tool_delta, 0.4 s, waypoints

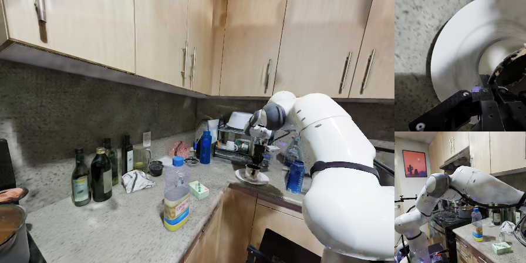R 449 393 915, -7 99 -8, -81 -10 -58, 3. Camera 468, 1 17 99, 100 -7 0

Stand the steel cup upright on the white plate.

R496496503501498499497
